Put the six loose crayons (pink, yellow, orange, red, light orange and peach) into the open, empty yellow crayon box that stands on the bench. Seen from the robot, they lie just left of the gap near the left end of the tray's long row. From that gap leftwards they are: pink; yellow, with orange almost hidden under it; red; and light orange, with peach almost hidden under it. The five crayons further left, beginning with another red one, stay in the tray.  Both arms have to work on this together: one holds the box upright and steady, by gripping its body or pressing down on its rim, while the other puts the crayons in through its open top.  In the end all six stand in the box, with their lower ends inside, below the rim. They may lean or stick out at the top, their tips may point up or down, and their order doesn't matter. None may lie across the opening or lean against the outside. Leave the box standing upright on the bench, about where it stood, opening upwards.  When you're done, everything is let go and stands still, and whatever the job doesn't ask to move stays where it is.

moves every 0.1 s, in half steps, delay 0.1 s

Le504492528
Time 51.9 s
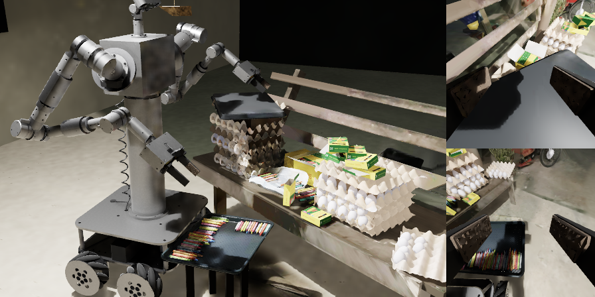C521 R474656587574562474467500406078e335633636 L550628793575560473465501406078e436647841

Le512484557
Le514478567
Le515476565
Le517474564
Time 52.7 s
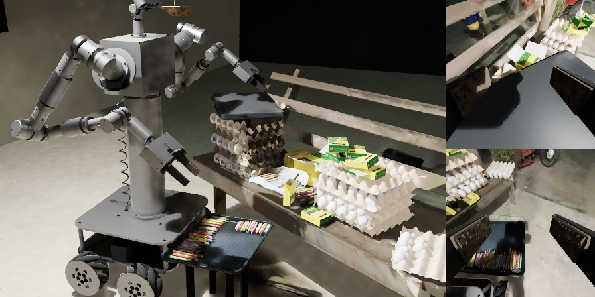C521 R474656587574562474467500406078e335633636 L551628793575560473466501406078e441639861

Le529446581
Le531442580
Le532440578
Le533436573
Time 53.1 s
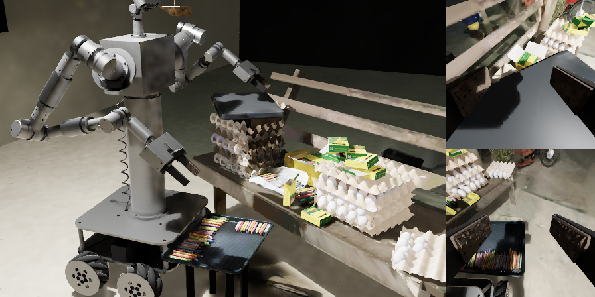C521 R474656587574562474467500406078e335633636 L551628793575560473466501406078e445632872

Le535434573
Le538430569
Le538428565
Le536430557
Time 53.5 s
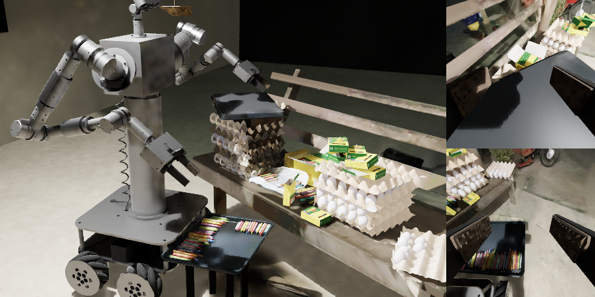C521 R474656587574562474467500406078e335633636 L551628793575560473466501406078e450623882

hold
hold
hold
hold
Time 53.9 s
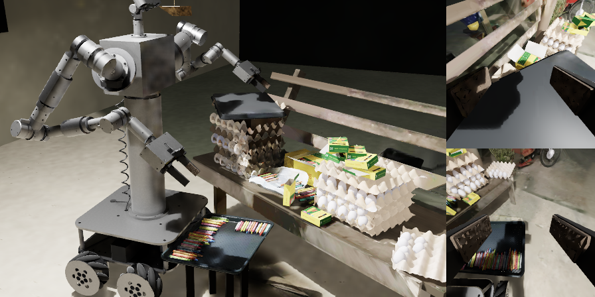C521 R474656587574562474467500406078e335633636 L551628793575560473465501406078e453618887

hold
hold
hold
hold
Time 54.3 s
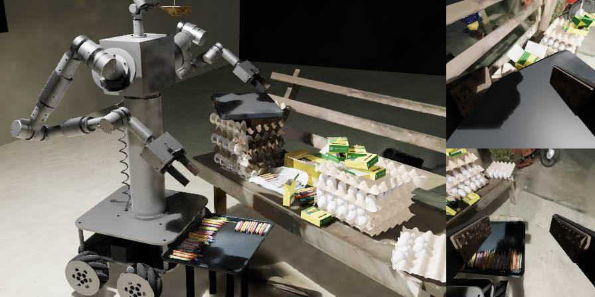C521 R474656587574562474467500406078e335633636 L550628793575560473465501406078e454615889

hold
R506516521503500508500 L508490504513512500500
R511534543505502513500 L515480507523526500500
R517544558507502519494 L523470500536540500500
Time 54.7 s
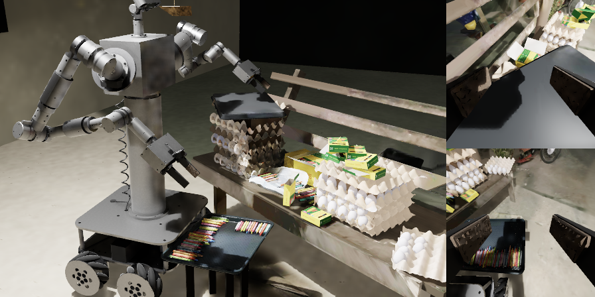C521 R474659589571565474467499406078e338635637 L551628793572563472459506409078e460610891

R517552566506502523494 L529464492545550501500
R521554569506502523493 L530472440541558502500
R519554570508502523494 L527482392534560505500
R519554570508502523493 L524488372527554505494
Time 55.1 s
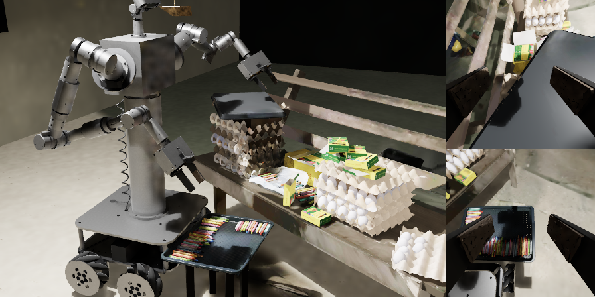C521 R477671603558578477465498406070e351642645 L556624785558574466427528438078e488588896

R519552570507504521494 L524486366520550503494
R519552570508504523494 L521488363518550502494
R519554570506502523495e561526486 L517490360517548505495
R519552572506502523493e558526473 L516494360517548507494
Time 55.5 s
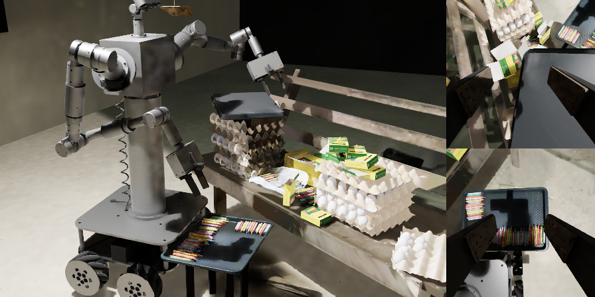C521 R480683619543588480462498407062e365646652 L560624758540583461409532476071e522582875

R520552567506500523494 L514494361519548506495
R520552567507502521494 L513508366517546507495
R519554570508502523495e564514488 L513518366516544509500
R517554570506502523493e570516475 L511544377515538512500
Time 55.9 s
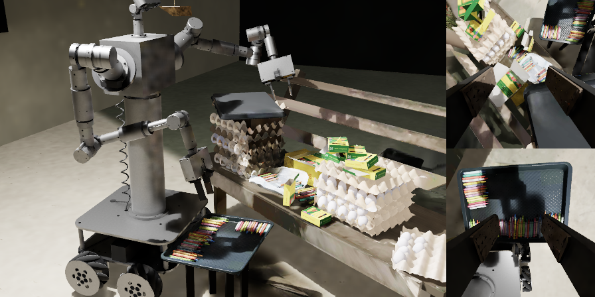C521 R484695633526595485461496408054e378650651 L564626730521590463405528514065e541585844

R520552567506500523494 L509560384513532512500
R520552567506500523493 L510582403509524514500
R519552570508502523494e572502493 L507600419505518515500
R519552570507502521494e572502482 L505616437504510516500
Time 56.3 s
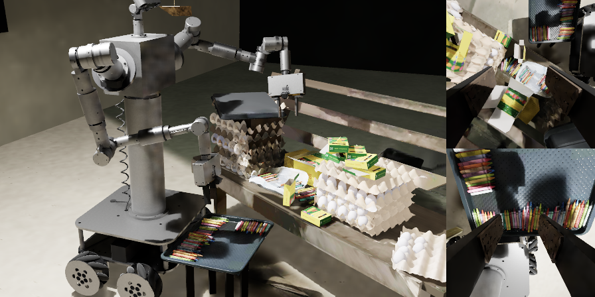C521 R487707648508599490461494408046e393651650 L567642707504595468409517538064e545589818

R519554565506500521495 L504624452502506516500
R522560560504502518495 L503618454501506515500
R525562557505502513500 L502608453501504515500
R526562544502500506500e550496480 L499594467502504510500
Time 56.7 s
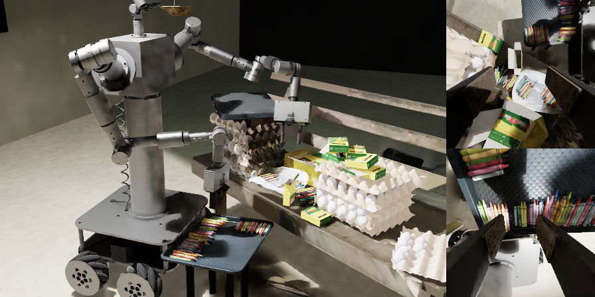C521 R491720661493600494460491409039e407650650 L568668696491595469410506543064e541598804

R526560531e540498471 L498584484502502506500
R515550512 L498560490
R506540504 L500542494
R503526503 L498528494
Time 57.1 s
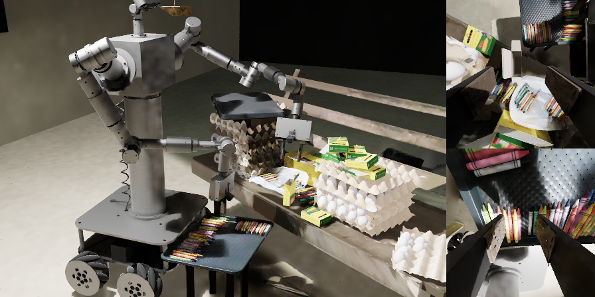C521 R494732667491599494460491409039e414649647 L568682692487595470410502544064e537604795

R501518502 L499520498
R500514500e509504478 L500514500
R500510500e509504473 L502510499
R501504497 L502504499
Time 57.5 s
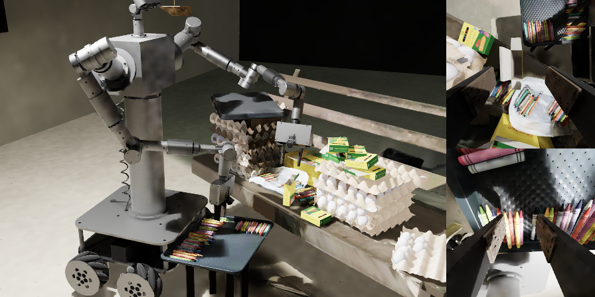C521 R495736668491599495460491409039e415649645 L568687691487595470410502544064e536605794

hold
hold
hold
R500506511501500502500 L508524505498500501490
